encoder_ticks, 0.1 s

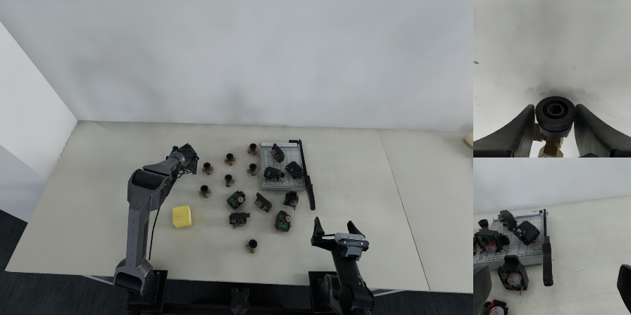R joints -4 1 1 14 19 -6, 179 -293 150, 96 0 -28, -4 -99 -13, 99. L joints -15 131 -86 43 55 46, 444 316 -11, 16 55 -82, -98 0 -19, 30. Camera -94 -2 937, 54 2 -84, 4 -100 0
1999,2063,2059,2206,2267,1976,99,1879,3544,1068,2537,2679,2573,30

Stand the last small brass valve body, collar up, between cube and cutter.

1999,2063,2059,2206,2267,1976,99,1886,3512,1047,2536,2666,2570,17
